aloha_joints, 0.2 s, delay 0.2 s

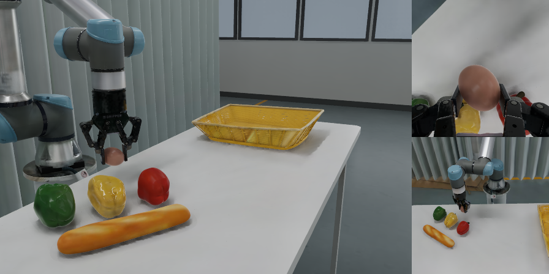R joints 111 -93 -115 -62 90 207, 480 45 90, 0 0 -100, 11 99 0, 49. Camera 1364 -224 393, -83 49 -27, 51 86 0
[1.944, -1.615, -2.015, -1.090, 1.567, 3.620, 0.55]

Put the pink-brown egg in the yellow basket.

[1.943, -1.598, -1.995, -1.126, 1.567, 3.619, 0.09]
